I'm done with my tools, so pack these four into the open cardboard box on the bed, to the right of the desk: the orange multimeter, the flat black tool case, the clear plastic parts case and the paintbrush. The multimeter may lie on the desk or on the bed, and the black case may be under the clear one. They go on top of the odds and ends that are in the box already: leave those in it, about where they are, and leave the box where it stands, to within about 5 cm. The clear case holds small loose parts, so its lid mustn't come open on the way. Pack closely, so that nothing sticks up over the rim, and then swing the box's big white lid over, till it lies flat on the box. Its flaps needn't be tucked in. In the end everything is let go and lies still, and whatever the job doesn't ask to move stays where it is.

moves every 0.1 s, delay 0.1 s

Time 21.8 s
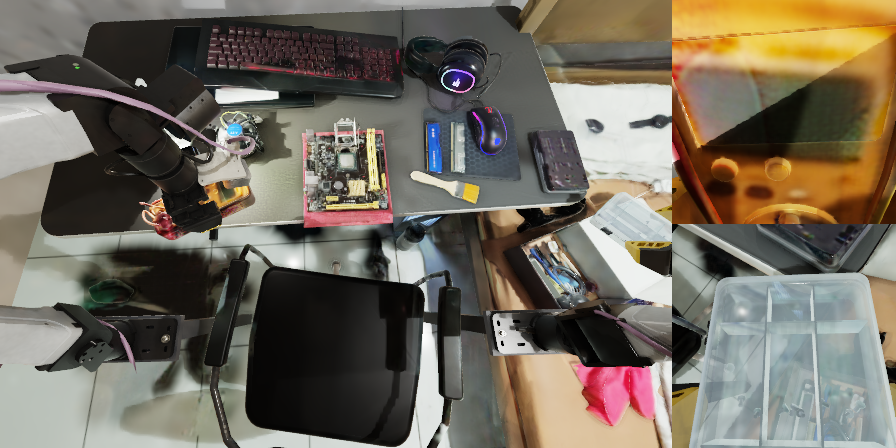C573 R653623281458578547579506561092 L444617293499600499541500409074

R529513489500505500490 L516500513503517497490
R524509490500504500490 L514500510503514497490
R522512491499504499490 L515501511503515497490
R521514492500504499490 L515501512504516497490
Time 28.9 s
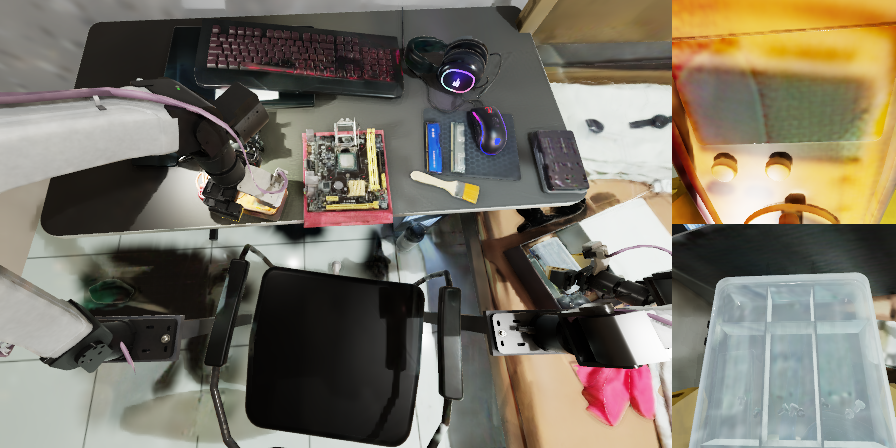C573 R674700277465574558592516535092 L455632305502600500472501404074

R486513500499499504490 L500502501
R485512499500499504490 L500502501
R486511499500499504490
R491506500
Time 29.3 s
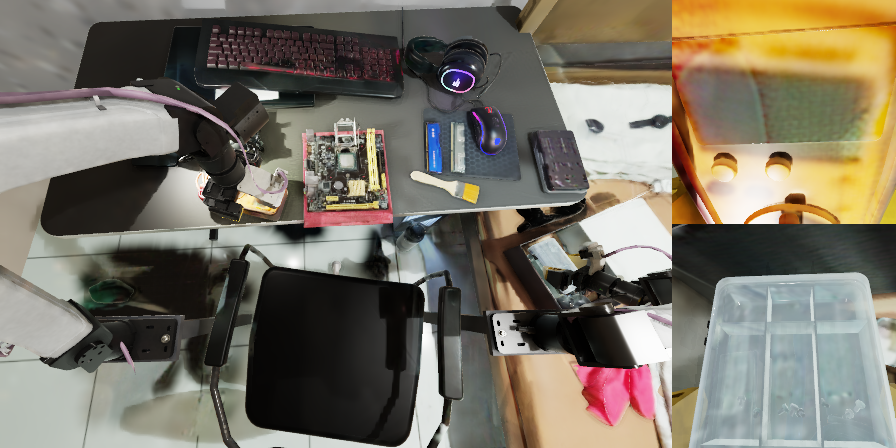C573 R672702277463573558592519535092 L455632305502600500472501404074

R497501501
R501498501
R501498501
hold
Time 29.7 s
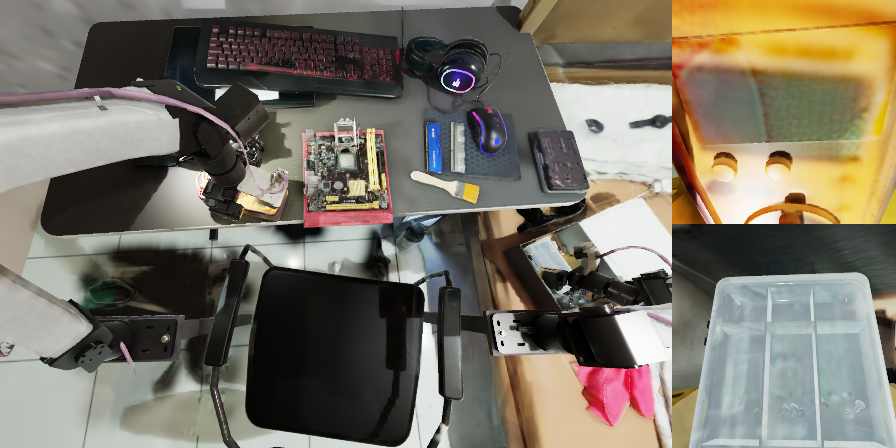C573 R670704277462572558591520536092 L455633305502600500472501404074

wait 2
R500499500500500500514 L501501500500500499521
L501501500500500499521
L501500500500500499519
L499499498
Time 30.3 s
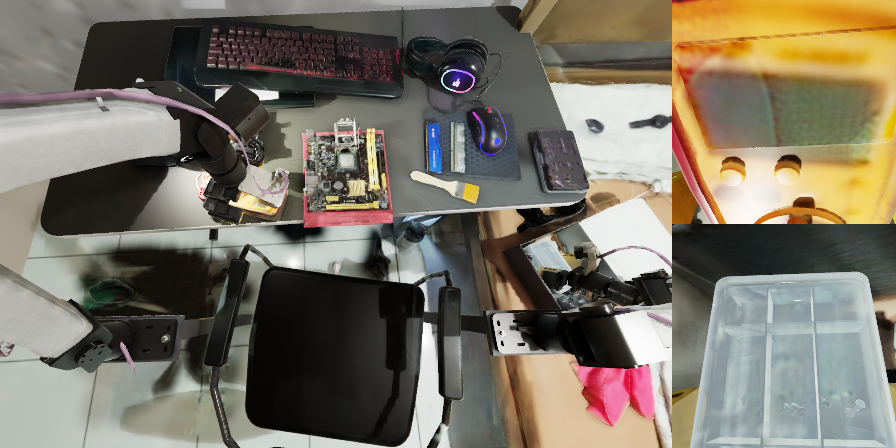C573 R670704277462572558591520536093 L455633305503600501472502404093

L499499497
L498499496
R500497498498500503500 L498493497
R499494498497500505500 L498488497
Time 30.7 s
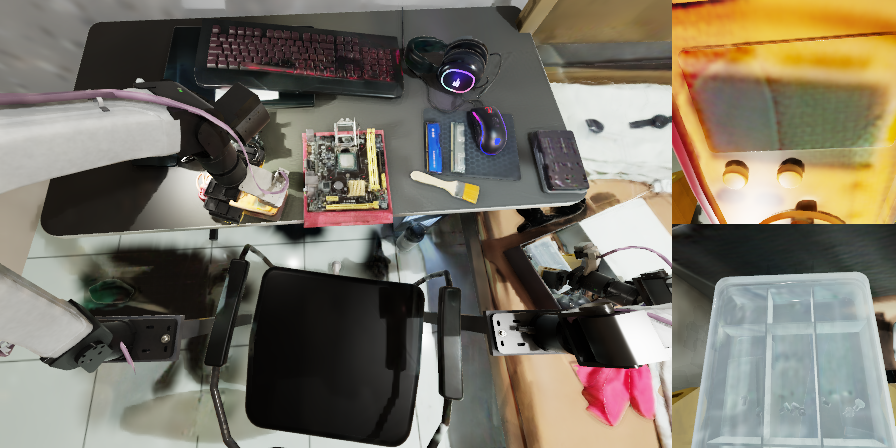C573 R670703277461572558591520535093 L456633305503600501471502404093

R499490498495500509500 L499483498
R499487498494500511500 L500478500
R500483498495500509500 L502473503
R498481498495500506500 L503470504
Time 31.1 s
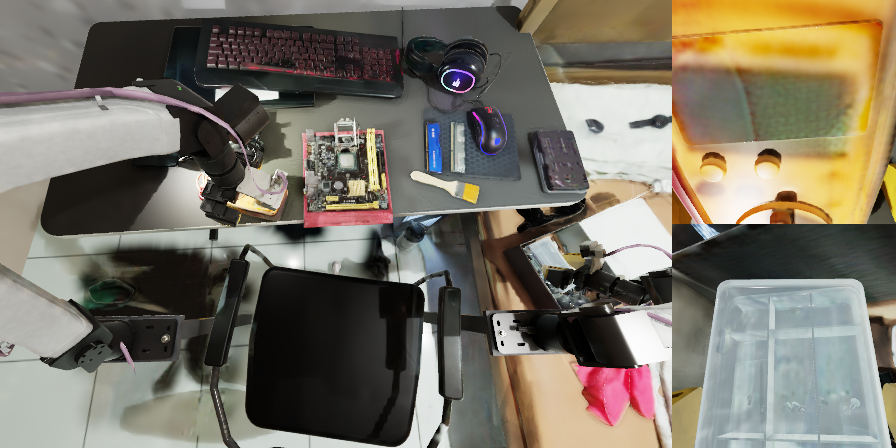C573 R671701277458570557590526535093 L454633303501600498471499404093

R499476497500500502500 L502467503503499498500
R503470497504501498500 L501465503503499498500
R508469497507505495500 L501463502503499498500
R510470498508508493500 L500463502503499498500
